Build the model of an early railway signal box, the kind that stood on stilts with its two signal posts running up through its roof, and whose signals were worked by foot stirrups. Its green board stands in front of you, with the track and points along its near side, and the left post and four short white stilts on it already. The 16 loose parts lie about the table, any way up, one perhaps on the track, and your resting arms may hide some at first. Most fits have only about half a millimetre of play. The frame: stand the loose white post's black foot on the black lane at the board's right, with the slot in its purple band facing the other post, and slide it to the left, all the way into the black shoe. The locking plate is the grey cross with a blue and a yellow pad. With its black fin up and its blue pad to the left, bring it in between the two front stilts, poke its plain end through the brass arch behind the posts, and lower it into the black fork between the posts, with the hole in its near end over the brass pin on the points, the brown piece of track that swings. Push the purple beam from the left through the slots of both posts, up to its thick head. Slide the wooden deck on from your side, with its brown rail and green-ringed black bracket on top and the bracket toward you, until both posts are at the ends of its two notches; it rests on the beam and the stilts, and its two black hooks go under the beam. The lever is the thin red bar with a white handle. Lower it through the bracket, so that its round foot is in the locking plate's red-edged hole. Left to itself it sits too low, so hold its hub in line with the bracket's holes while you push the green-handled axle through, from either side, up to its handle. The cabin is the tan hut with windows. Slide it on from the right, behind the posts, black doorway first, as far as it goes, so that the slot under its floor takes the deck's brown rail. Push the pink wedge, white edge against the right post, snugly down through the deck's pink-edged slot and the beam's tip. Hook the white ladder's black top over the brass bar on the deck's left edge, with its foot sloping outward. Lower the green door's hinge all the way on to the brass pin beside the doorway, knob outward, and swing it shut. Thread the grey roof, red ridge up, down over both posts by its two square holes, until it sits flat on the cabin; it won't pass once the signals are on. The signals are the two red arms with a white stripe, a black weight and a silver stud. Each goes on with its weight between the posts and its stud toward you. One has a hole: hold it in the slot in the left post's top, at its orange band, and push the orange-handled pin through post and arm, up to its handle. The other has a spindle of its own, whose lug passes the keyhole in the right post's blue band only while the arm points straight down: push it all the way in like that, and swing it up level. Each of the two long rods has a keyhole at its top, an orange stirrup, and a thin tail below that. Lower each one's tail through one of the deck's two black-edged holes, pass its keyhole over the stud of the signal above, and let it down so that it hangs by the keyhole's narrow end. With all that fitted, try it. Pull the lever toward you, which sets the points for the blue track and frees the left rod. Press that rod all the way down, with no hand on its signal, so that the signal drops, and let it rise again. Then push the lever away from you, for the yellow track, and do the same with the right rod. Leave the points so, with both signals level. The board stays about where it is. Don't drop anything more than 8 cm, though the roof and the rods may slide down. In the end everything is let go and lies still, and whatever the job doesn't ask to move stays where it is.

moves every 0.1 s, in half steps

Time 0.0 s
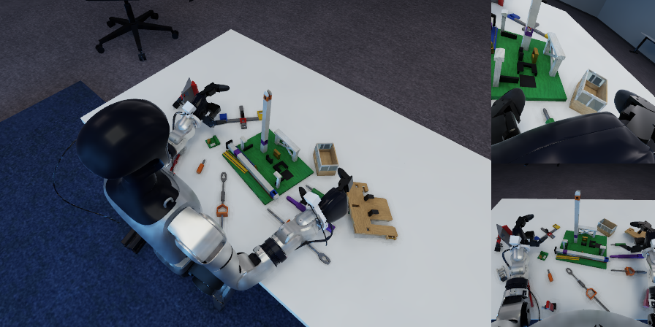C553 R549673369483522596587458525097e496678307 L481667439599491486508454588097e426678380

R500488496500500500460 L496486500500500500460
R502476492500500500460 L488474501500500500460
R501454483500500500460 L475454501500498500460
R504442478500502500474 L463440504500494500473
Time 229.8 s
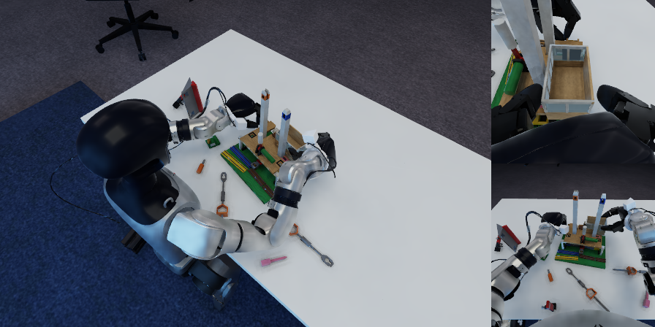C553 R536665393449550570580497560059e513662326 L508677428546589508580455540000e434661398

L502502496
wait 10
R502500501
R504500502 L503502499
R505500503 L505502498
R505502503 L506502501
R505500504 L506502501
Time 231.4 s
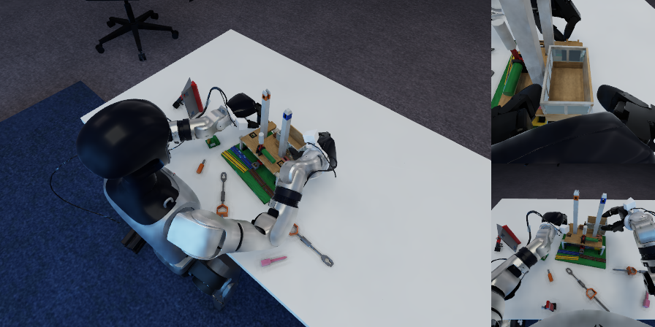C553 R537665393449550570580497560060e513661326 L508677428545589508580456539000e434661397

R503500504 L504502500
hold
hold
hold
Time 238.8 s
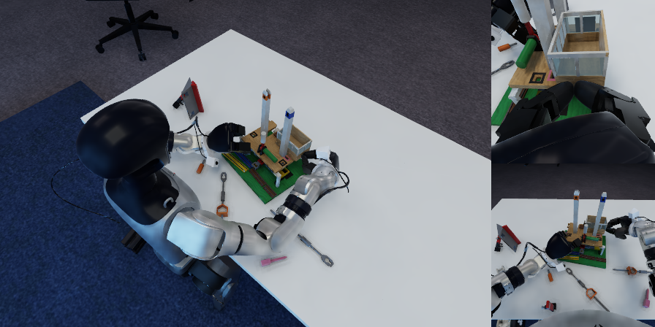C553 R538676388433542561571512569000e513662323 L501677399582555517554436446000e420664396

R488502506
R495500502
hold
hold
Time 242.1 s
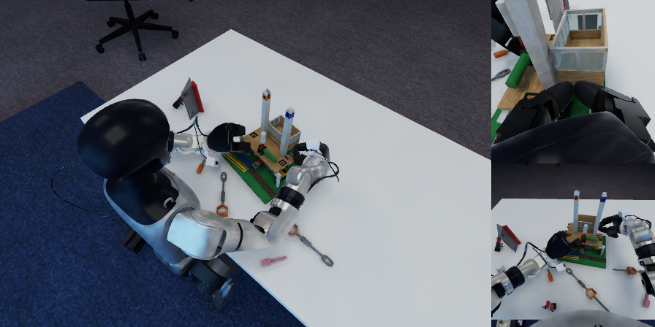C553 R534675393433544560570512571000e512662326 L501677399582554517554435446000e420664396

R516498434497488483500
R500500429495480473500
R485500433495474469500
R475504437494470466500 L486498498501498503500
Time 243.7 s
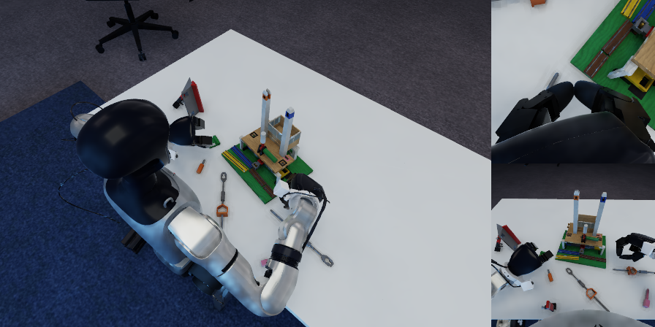C553 R523680356456588519526492596000e508661290 L467678407558574533580457458000e393645393

R490504455494486475500 L424508530501482521500
R497500470497490483500 L453502520501488512500
R497500470498490481500 L453502520501488512500
R493504463496490480500 L442506523501486516500
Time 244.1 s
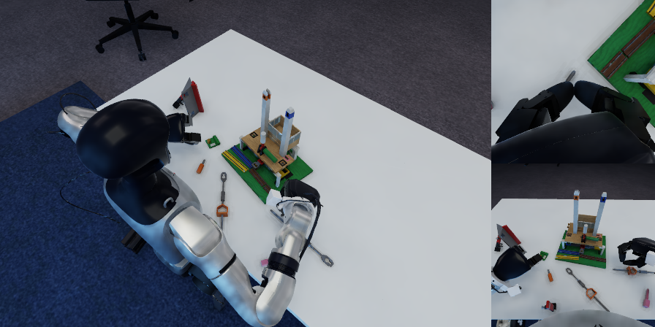C553 R521681351465593514517492598000e506659285 L457679411548579538587465464000e390637391

R488506455494486475500 L424510530501482521500
R496500471498490481500 L450506521500488513500
R497500470498490481500 L448506522502488514500
R493502463496488480500 L434510526502486519500
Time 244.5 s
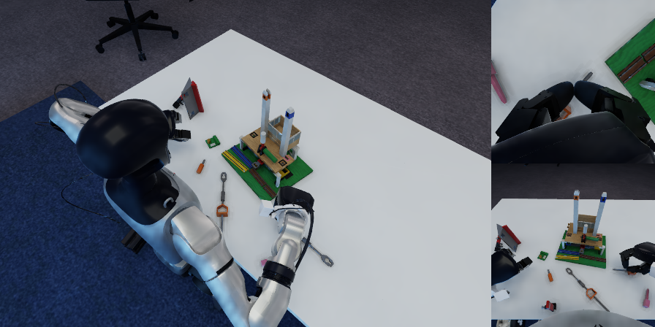C553 R519682345475596509508492599000e503656280 L448680415538583542591474469000e390629389

R489506453493486477500 L416514533501482525500
R497500470498490481500 L440512523499486515500
R497500470496490480500 L440512523499486517500
R493504463494488480500 L428514526499484520500
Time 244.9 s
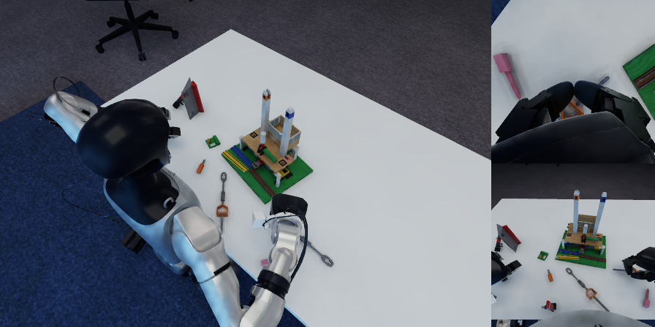C553 R517683340486599506499494600000e499654275 L438681419527585545596483476000e390624389

R487508454491484476500 L412516531501480525500
R495502469495490482500 L436514523500484518500
R490504460495486478500 L462510511499490511500
R485508448493482472500 L479508503498496508500
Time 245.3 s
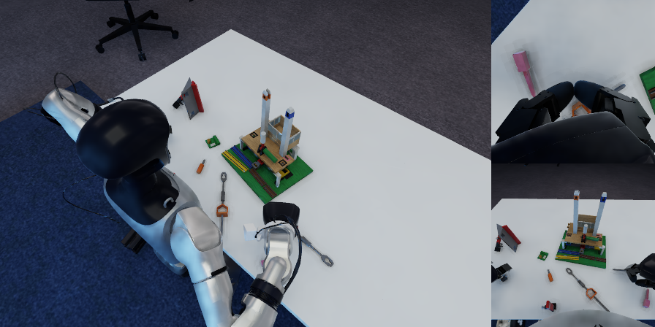C553 R514684333498600502489498599000e493652271 L431682422518587547598490482000e391622388

R488508456492486479500 L481506502499496506500
R490502460493484477500 L483506503499496506500
R488506456493486477500 L483506503501496507500
R485510453491486478500 L488504503
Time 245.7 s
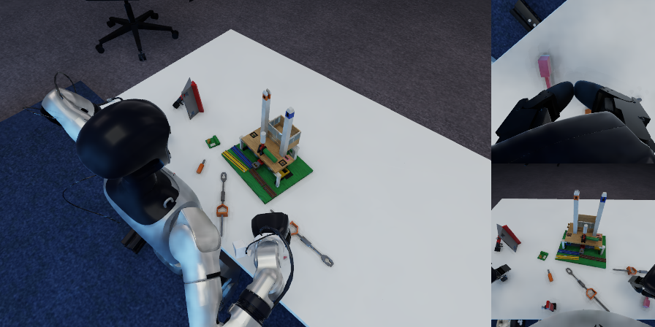C553 R512685327513599501478502598000e486651268 L430683422516587547598492483000e391622388

R493506468493490486500 L493502501
R493506472494492490500 L496502500
R491506472493494492500
R490508469493494492500
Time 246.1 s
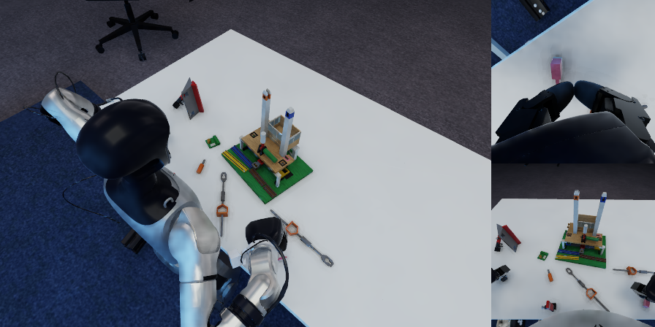C553 R511685324522597500472506596000e481651267 L429683422514587547598493484000e391621388

R490506471493494492500
R491506472494496493500
R491506473494496495500
R491508472494496495500
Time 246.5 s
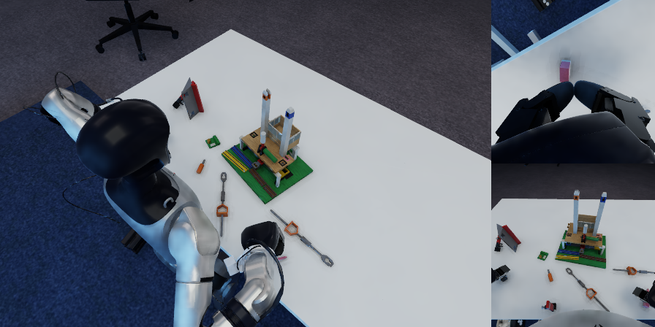C553 R510685321529596500469509595000e477651266 L429683422514587547598493484000e391621388

R491508476493498497500
R493506481493500501500
R493504486494502504500
R493504486496502505500
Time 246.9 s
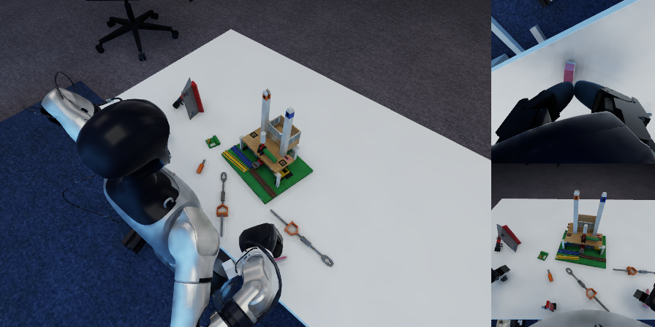C553 R510685320531595500467511594000e476651266 L429683422514587547598493484000e391621388

R495506487497504505500
R495506487497504505500
R498504490497504505500
R499502493
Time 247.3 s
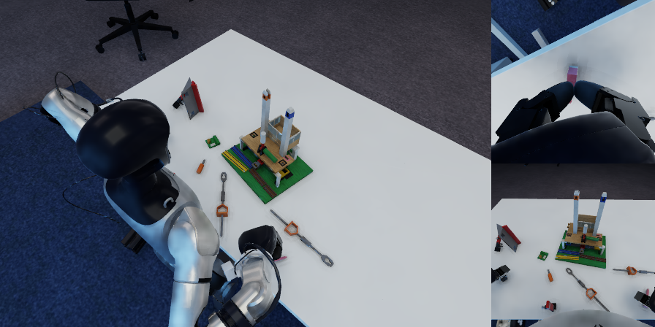C553 R509686318530595498468512594000e475651266 L429683422514587547598493484000e391621388

hold
hold
hold
hold
R500500500498500499529 L500500500498500499540
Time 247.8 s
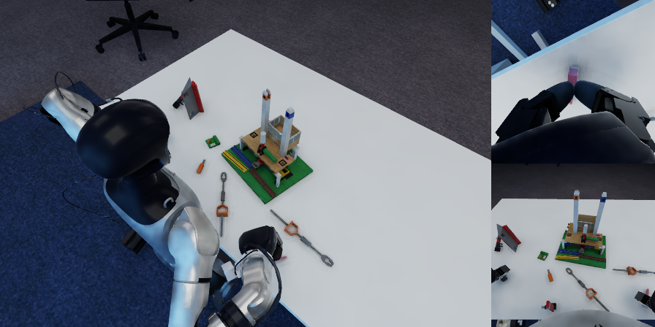C553 R509686318529596498469511594001e475651266 L429683422514587547598493484002e391621388

R500500500498500499529 L499500502500500500540
R502514501500500500524 L500500500500500500536
R505528503502498501516 L501498503500500500524
R509534500500498500511 L503510508501498498517
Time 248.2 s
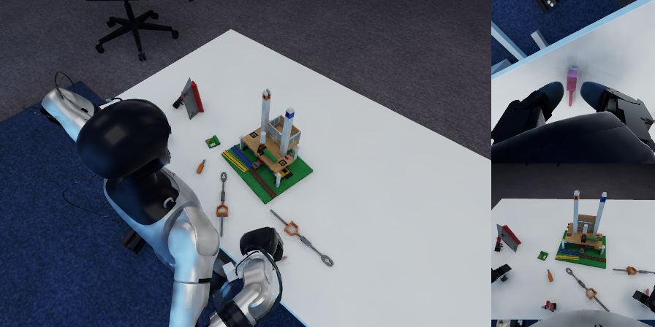C553 R510689318529596498469511594020e475652266 L429683422514587547598493484031e391622388

R505530498498498499508 L506520512501496498512
R503522499498500499506 L507520512503496499509
R503516499500500500506 L507514512503500499507
R504514500500498500505 L507512512503502499506
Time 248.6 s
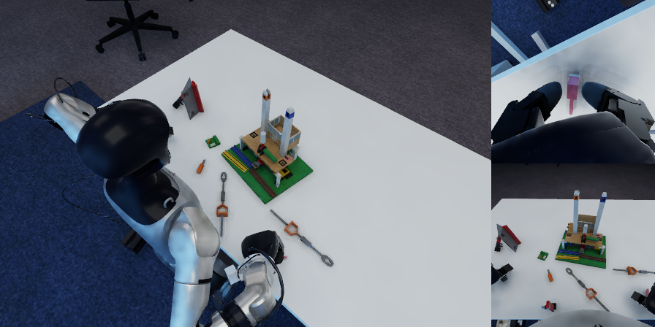C553 R511692318529596498469512594022e475655267 L429687424513587547599492487036e390626389

R504514502500498500505 L506512510502502501506
R502510501500498500505 L506512510502502501505
R499506502 L506510510502502501505
L507508508503504499505
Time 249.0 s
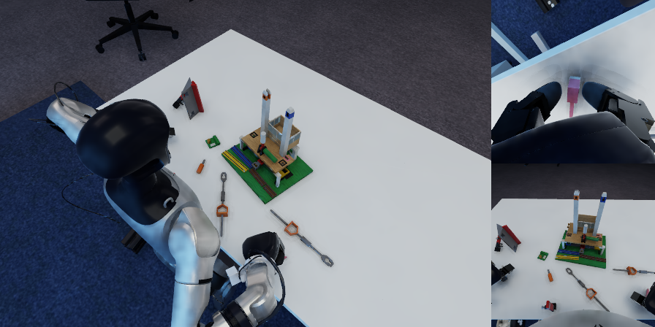C553 R511694318528596498468512594023e475655268 L429690425513588546599492488036e389630389

L506502505503504499505
L505498503503502499505
L506496501503502499505
L506496501503502499505
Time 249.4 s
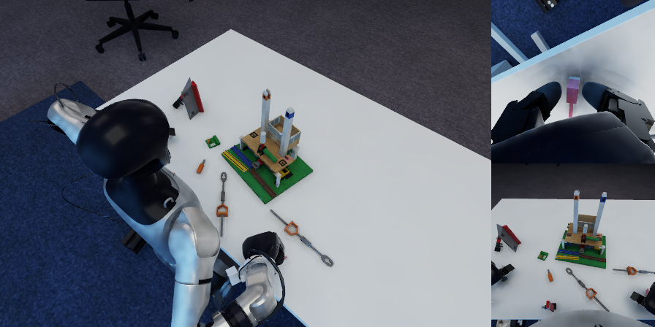C553 R511694318529596498468512594023e475656268 L429690426513587547599492487036e389630389

L505496503503502499505
L505498503503502499505
L504498502500502500505
L503500499500502500505
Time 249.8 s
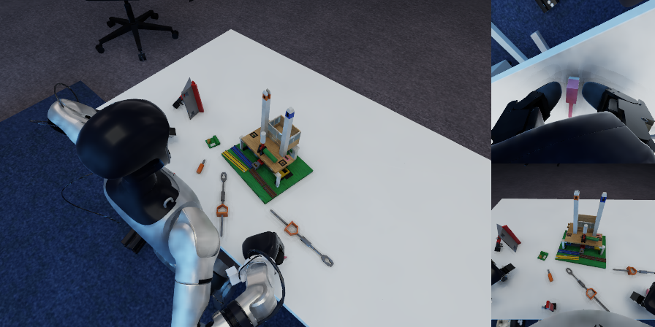C553 R511694318529596498468512594023e475656268 L430690426514587547599492486036e389631389

L501500498500500500505
L500500500500500500505
R500500500500500500475 L499500502500500500462
R500500500500500500475 L498500499500500500462
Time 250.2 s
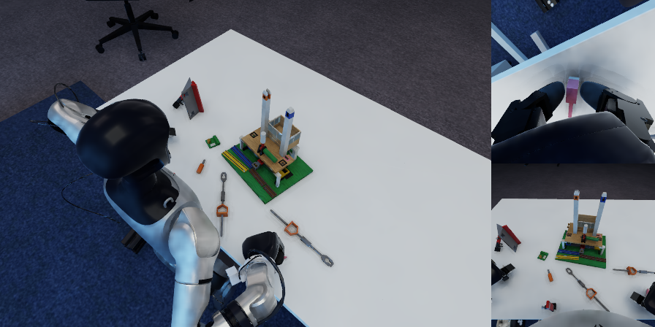C553 R511694318529596498468512594014e475656268 L430690426514587547599492486025e389631389

R500500500500500500485 L500500500500500500476
R500500500500500500493 L500500500500500500480
R500500500500500500493 L500500500500500500480
R500498500500500500493 L500500500500500500480
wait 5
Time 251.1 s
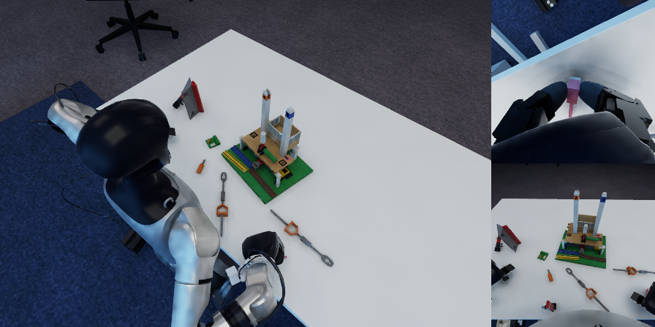C553 R511694318529596498468511594011e475655268 L430690426514587547599492486024e389630389

R501480498 L500480500
R501462498 L501460498
R500448500 L504446497
R501442503 L504446497
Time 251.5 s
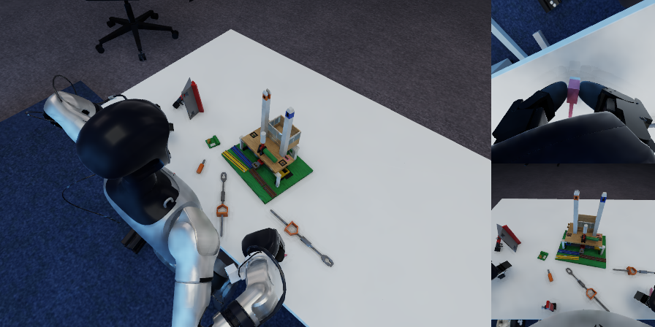C553 R510687318528596497467513594011e477651266 L430683426513586549599494485024e390624389

R501460503 L504466497
R503480504 L502488496
R504496502
hold
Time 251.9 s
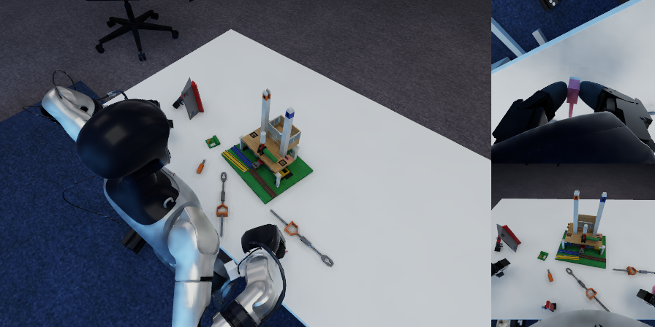C553 R510684318529596498467512594011e478648265 L431680426514587548599493485024e392620388

hold
hold
R508492520505510513493
R514484540509518527493
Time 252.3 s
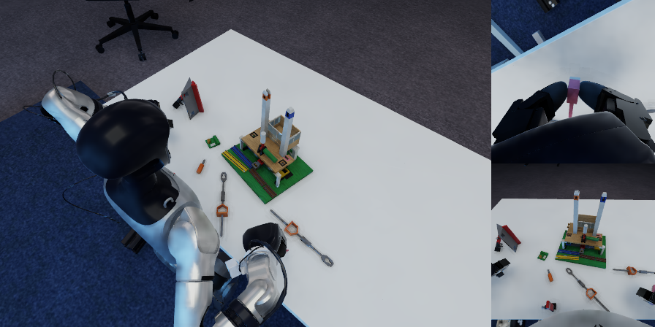C553 R511683320525597498469510595011e480647265 L430680426514587547599492486024e392620388

R516480554513524537493
R516480554513526542493
R516482554513526542493
R517482552513526542493
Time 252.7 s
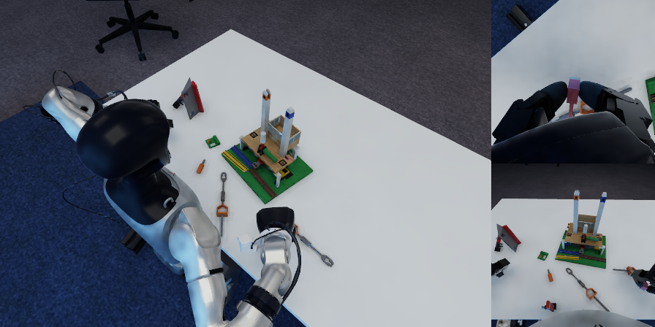C553 R514679330503600504481496598011e492645268 L430680426514587548599492486024e392621388

R516484550512526539493 L530496503488494497490
R516484545510524536493 L559492506477486493490
R514488536507518528493 L568488506476486491490
R515488534507518528493 L573488504474486490490
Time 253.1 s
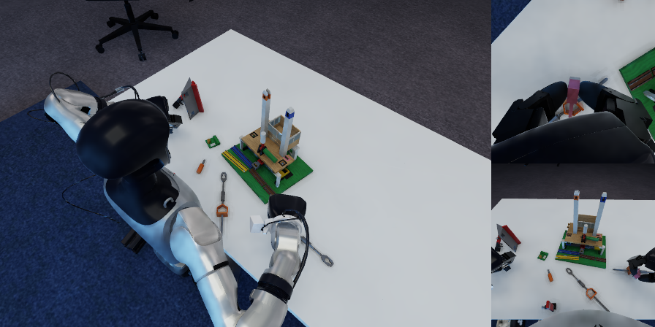C553 R516676338484598511494488599011e499644272 L438679427513591538599488495024e391624389

R516486536509518528493 L577488506472484489490
R515488534509516524493 L573486506475486488490
R514488536509518524493 L573484506476486491490
R517486539509518527493 L576482507474484490490
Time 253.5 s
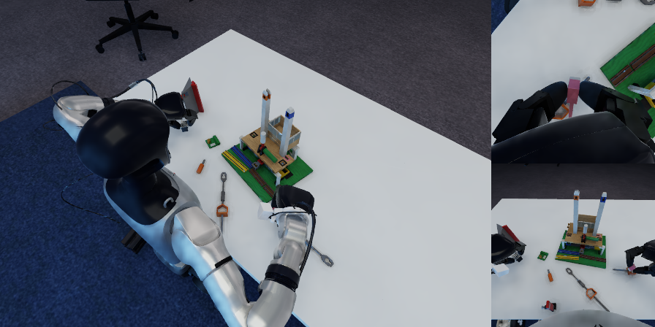C553 R517674345470594518506483598011e504644276 L451678428515596524598483507024e392632392

R516486536507516523493 L570482507476486491490
R517488535506516525493 L568482510477484491490
R518486537508518526493 L574480511476482491490
R517486535507516523493 L571480509478484490490
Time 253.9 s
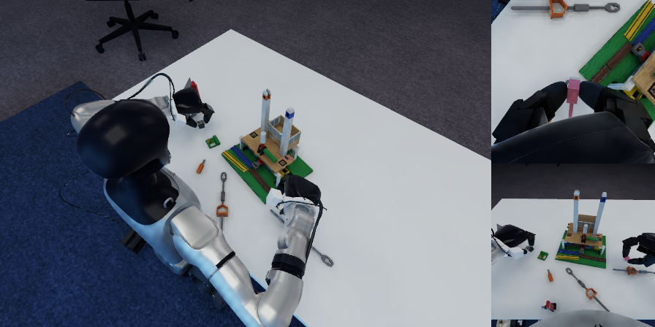C553 R519671352457586526518480596011e509645281 L464677430519598510596480520024e397641397

R517488535507516523493 L568482510476484491490
R520484538509518524493 L573482510474484490490
R519484535508516521493 L567482508476486491490
R519484535507516523493 L567482508477484491490
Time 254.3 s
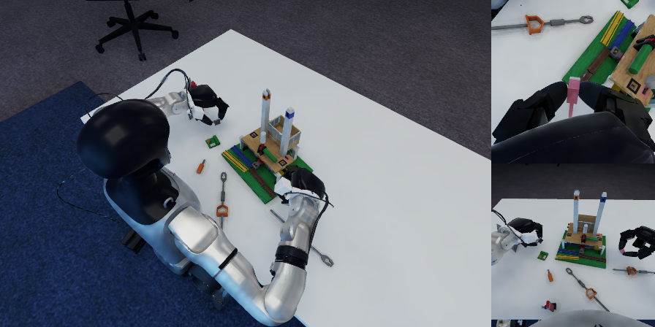C553 R521669359447577535530479593011e512649286 L475676432523597496592480533024e406647401

R519482540509518524493 L575480509476484491490
R518482537508516521493 L572480508478486490490
R518482537508516521493 L569482509476484491490
R520480541509518522493 L576480507474484490490
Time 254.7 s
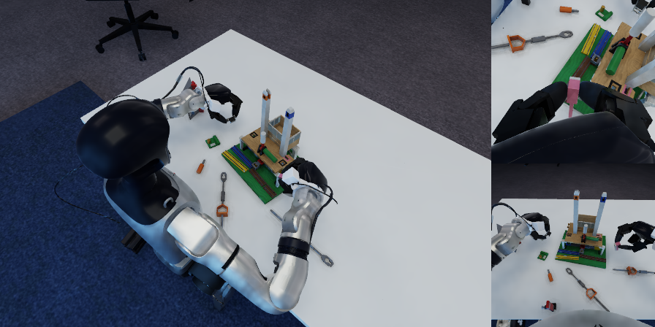C553 R522667366438566543542482589011e514652291 L488675433529594483587482545024e418650403

R520480538508516520493 L573478506477486489490
R521478539510518520493 L570480507478484490490
R521476543511520523493 L577478506477484489490
R520476538511518519493 L567476503480488491490
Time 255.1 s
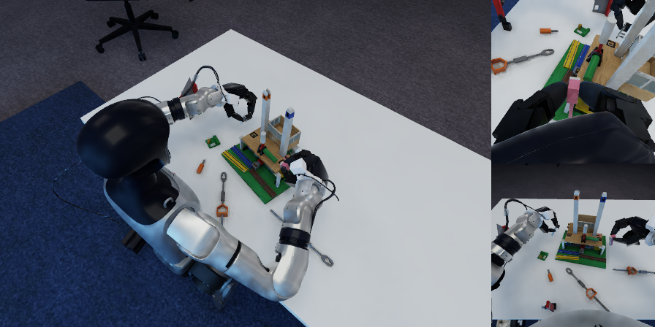C553 R524665373433553552553485583011e515656298 L500674434535589472581486557024e431651403

R520476541510518520493 L556482503484490492490
R521474543511518523493 L552484498486492491490
R520476538509516518493 L547484494491496491490
R518482531507514514493 L538484494497498492490
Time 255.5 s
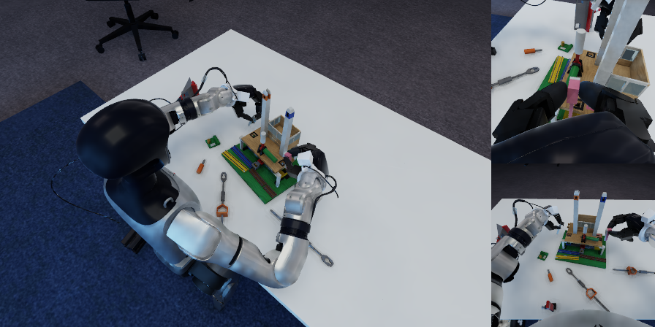C553 R526663379431541560563491577011e516658304 L506676435539586466576490564024e440650402

R517482530507512512493 L536482490499502493490
R514482531510512511493 L535482488499502493490
R512482526507510508493 L532480489502504492490
R509484522507508503493 L525478490503504493490
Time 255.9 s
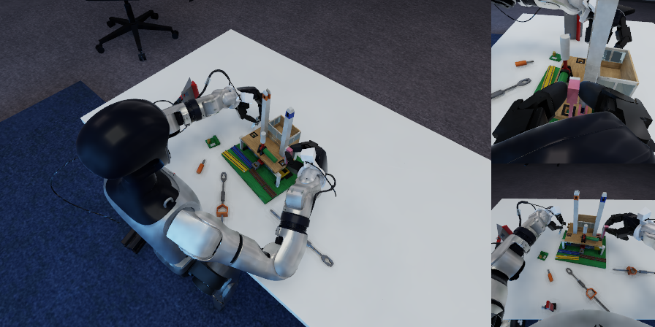C553 R527663384431533565568495573011e516660308 L508678435540584465575492566024e443650400

R510484520507508503493 L522474491503506493490
R508486520507508503493 L520474490505506494490
R508486520508506502493 L520474490505506494490
R509486518506506501493 L521474488505506494490
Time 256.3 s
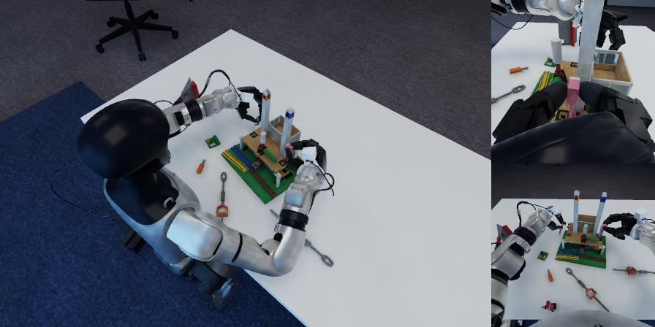C553 R527663386432528568570497571011e515661311 L509677435541584465575491566024e443650400

R507486512505504498493 L519474487504508495490
R506486510504502495493 L513480491504506495490
R506486507503502495493 L507488494
R504486506503502495493 L505494498
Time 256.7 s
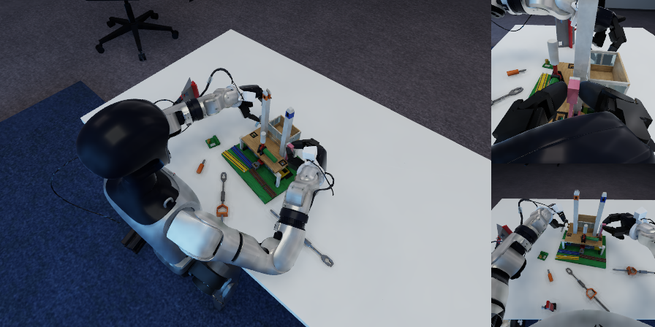C553 R528663387433526569571498570011e515661312 L511674433542583465576488564024e444649400

R504486506503502495493
R504486506503502495493
R502486505504500495493
R501490503
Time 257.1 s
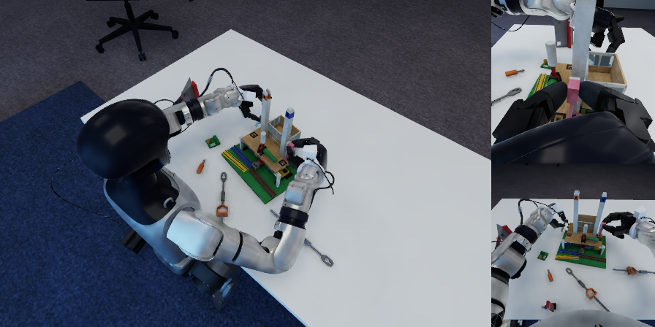C553 R528662387433527569571497570011e515661312 L511674433542584465576488563024e444649400

R502492501
R502492501
R500494500
hold
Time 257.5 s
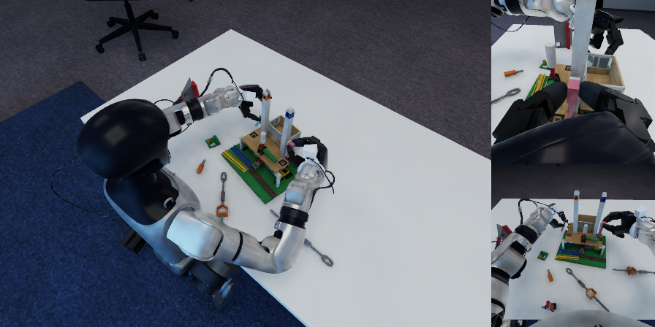C553 R528661388434527570571496570011e515661312 L511674433542584465576488563024e444649400

hold
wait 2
R498504504
R498508508503498499493
R499508506
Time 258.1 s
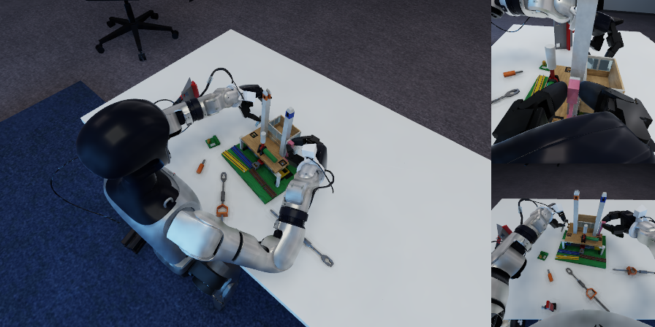C553 R528661388433526570571494570011e515661313 L511674433542584465576488563024e444649400

R501508503
R499512502
R499518502
R499522502
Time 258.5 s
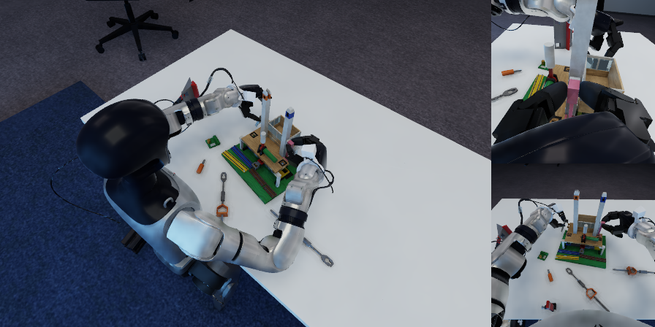C553 R528662389433526570571493570011e515661313 L511674433542584465576488563024e444649400

R500522500
R498522499
R498522499
R497522501
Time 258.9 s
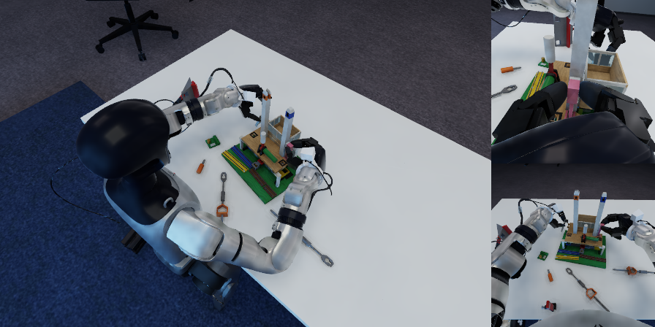C553 R528665389433526570571493570011e514663313 L511674433542584465576488563024e444649400

R499522502
R500518500
R500514500
R500510500
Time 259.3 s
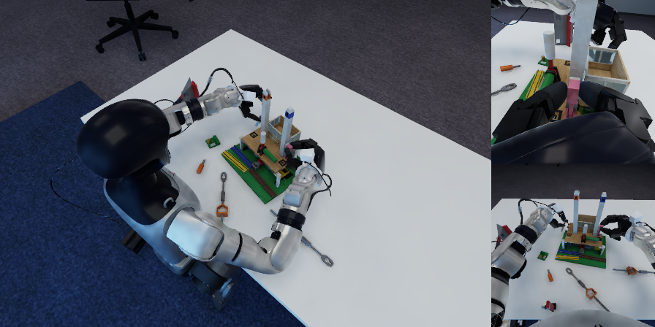C553 R527666389433526570570493571011e514663313 L511674433542584465576488563024e444649400

R500510500
R500510500
R500510500
R500506500
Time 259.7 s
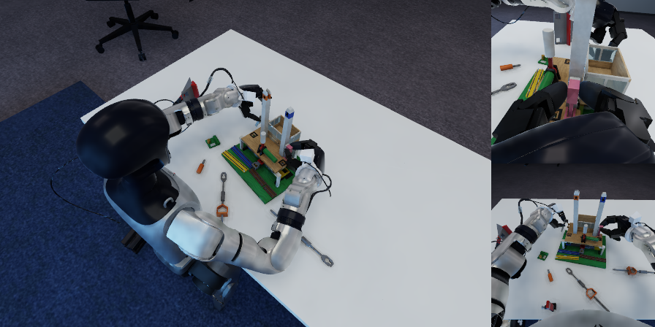C553 R528667389433526570571494570011e513663313 L511674433542584465576488563024e444649400

hold
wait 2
R500508500
R500514500
R500518500
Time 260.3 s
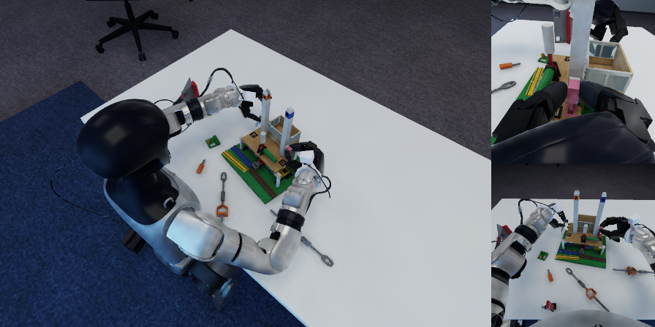C553 R528669389433526570571494570011e513664313 L511674433542584465576488563024e444649400

R500518500
R500516500
R500514500
R500512500
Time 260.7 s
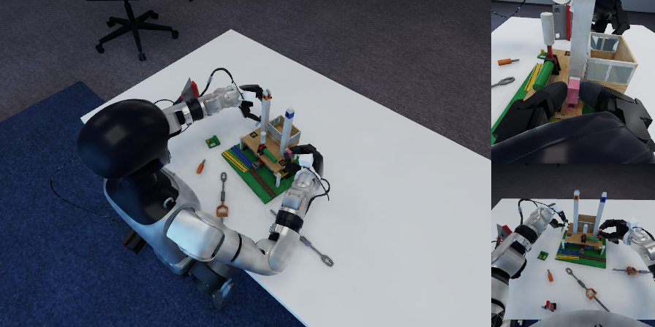C553 R528672389433526570571494570011e512665312 L511674433542584465576488563024e444649400

R500510500
R500510500
R500510500
R500510500
